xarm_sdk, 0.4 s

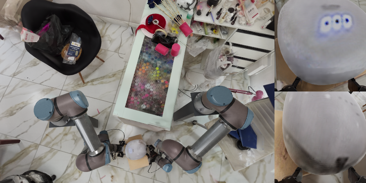R -306 -89 168, 48 51 -71, 87 -16 47, 88. L -289 116 165, -14 -56 -82, -98 17 6, 88. Camera -182 -13 1858, 27 -2 -96, -8 -100 -1
right.set_servo_cartesian([-306.1, -89.3, 167.7, 146.9, -31.5, 98.3])
right.set_gripper_position(850)
left.set_servo_cartesian([-289.2, 116.2, 164.7, 176.1, -34.8, -97.7])
left.set_gripper_position(850)

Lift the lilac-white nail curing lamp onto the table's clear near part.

right.set_servo_cartesian([-307.8, -84.2, 176.8, 147.0, -32.1, 98.1])
left.set_servo_cartesian([-291.3, 112.5, 173.1, 175.8, -35.4, -97.3])
